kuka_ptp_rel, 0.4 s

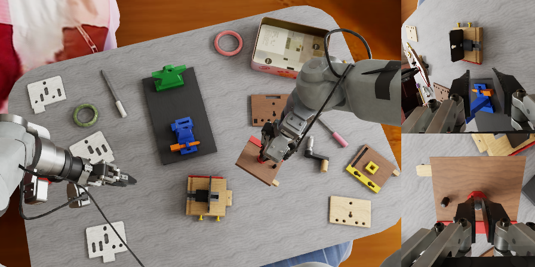R joints -124 -42 65 105 26 11 -47, 373 -167 153, -10 31 -95, 72 68 14, 12. L joints 112 72 -25 -97 40 -30 -53, 383 157 215, -18 -62 -76, 19 74 -65, 24. Camera 106 63 1254, 31 -9 -95, -26 -97 0

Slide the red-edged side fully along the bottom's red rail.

R: PTP_REL {A1 -3.56, A2 -1.17, A3 4.15, A4 -7.98, A5 6.45, A6 8.08, A7 -1.81}
R: GRIP(0.0)
L: PTP_REL {A1 -2.09, A2 3.37, A3 -2.02, A4 -3.35, A5 -13.29, A6 -1.57, A7 6.10}
L: GRIP(24.0)
